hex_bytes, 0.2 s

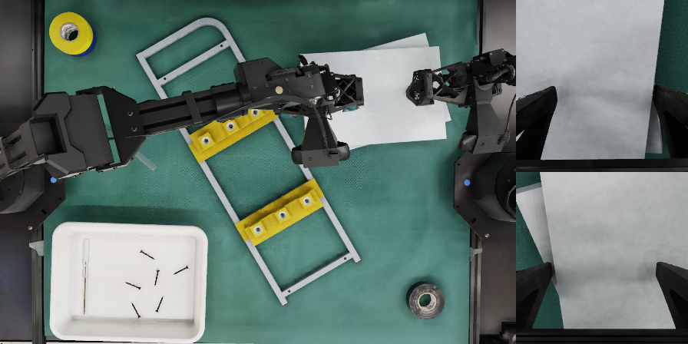R 334 832 134, -25 97 -2, -97 -25 -7, 70. L 131 832 118, 22 97 1, -97 22 -8, 70. Camera 884, 2 100 -2, 100 -2 0

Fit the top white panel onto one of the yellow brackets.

7F18117A180080080001C80F7F778C800800800000
